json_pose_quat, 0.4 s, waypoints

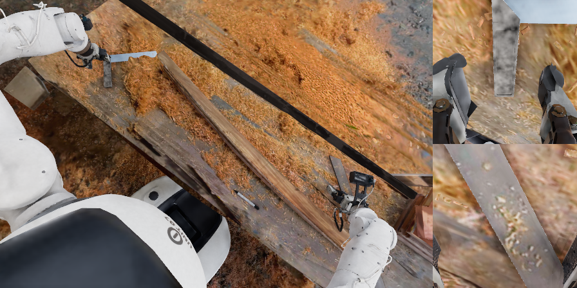R 595 -320 6, 46 29 -84, 54 -84 1, 117. L 233 697 72, 8 12 -99, 83 -56 0, 61. Camera 232 10 959, 13 14 -98, 74 -67 0
{"right": {"position": [0.595, -0.320, 0.006], "rotation": [0.077, -0.920, -0.271, -0.271], "gripper": 0.117}, "left": {"position": [0.233, 0.697, 0.072], "rotation": [0.034, -0.880, -0.469, -0.062], "gripper": 0.061}}

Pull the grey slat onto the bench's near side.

{"right": {"position": [0.577, -0.311, 0.002], "rotation": [0.057, -0.936, -0.291, -0.189], "gripper": 0.116}}
